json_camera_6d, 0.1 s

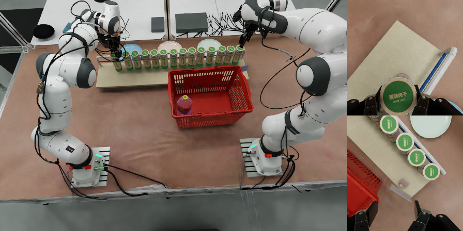R 410 -418 1103, 2 44 90, 66 -68 32, 66. L -394 -393 1279, -21 57 79, -63 -70 34, 54. Camera 1165, -2 -44 -90
{"right": {"position": [0.410, -0.418, 1.103], "rotation": [-0.754, -0.582, 0.304, 0.656, -0.684, 0.319], "gripper": 0.066}, "left": {"position": [-0.394, -0.393, 1.279], "rotation": [-0.744, 0.435, -0.507, -0.635, -0.696, 0.335], "gripper": 0.054}}

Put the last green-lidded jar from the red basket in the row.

{"right": {"position": [0.410, -0.418, 1.103], "rotation": [-0.755, -0.581, 0.304, 0.656, -0.684, 0.319], "gripper": 0.066}, "left": {"position": [-0.381, -0.400, 1.284], "rotation": [-0.730, 0.465, -0.501, -0.660, -0.670, 0.341], "gripper": 0.014}}
